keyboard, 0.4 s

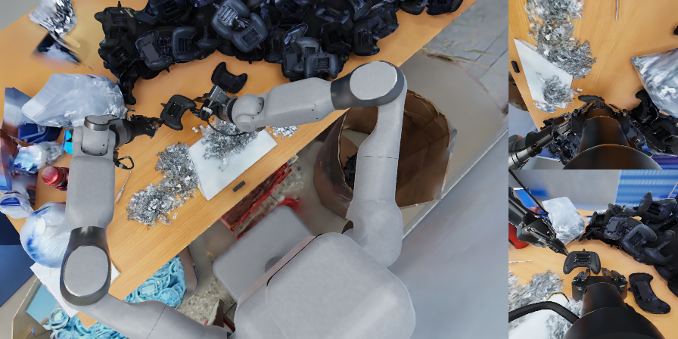R -210 1101 447, -67 66 34, 46 0 89, 32. L -304 1081 383, 34 82 47, -87 10 48, 11. Camera 1906, 0 98 20, 100 0 0

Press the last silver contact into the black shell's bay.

R> d112 r51 w23 l1 x11 L> a12 r47 s86
